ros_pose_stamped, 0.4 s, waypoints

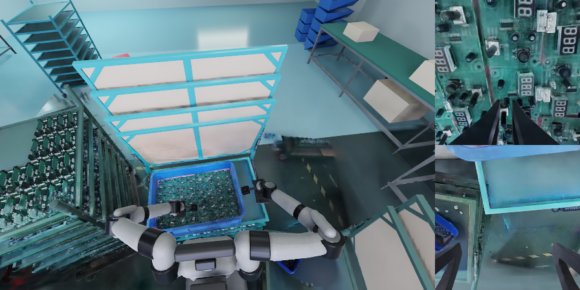R 314 -298 212, 3 -2 -100, 100 0 3, 89. L 302 184 30, 1 2 -100, -100 1 -1, 11. Camera -76 -41 1218, 61 -3 -79, -8 -100 -2
right_pose: {position: {x: 0.3141, y: -0.2979, z: 0.2121}, orientation: {x: 0.709, y: 0.705, z: 0.004, w: 0.018}}
right_gripper: {position: 0.0894}
left_pose: {position: {x: 0.3018, y: 0.1838, z: 0.0298}, orientation: {x: -0.705, y: 0.710, z: 0.004, w: 0.009}}
left_gripper: {position: 0.0111}

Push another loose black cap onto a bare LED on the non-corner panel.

right_pose: {position: {x: 0.3134, y: -0.2982, z: 0.2120}, orientation: {x: 0.708, y: 0.706, z: 0.005, w: 0.018}}
right_gripper: {position: 0.0895}
left_pose: {position: {x: 0.3039, y: 0.1821, z: 0.0265}, orientation: {x: -0.705, y: 0.709, z: 0.004, w: 0.005}}
left_gripper: {position: 0.0109}
